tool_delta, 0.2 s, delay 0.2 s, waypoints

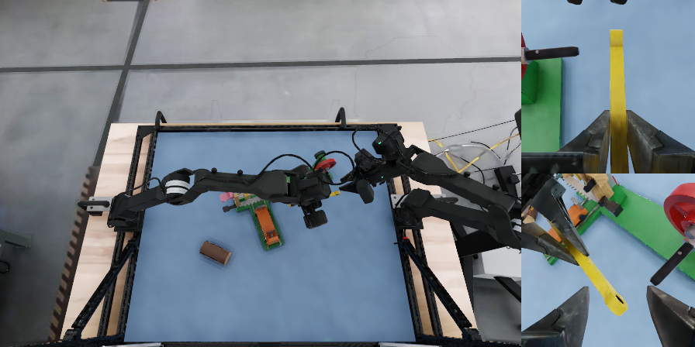R 249 895 378, -79 61 -6, 28 45 85, 39. L 168 923 343, 57 79 23, 27 8 -96, 10. Camera 1031, -1 91 42, 100 1 0

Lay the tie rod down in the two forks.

R501504499499501500501 L499497503499500497490
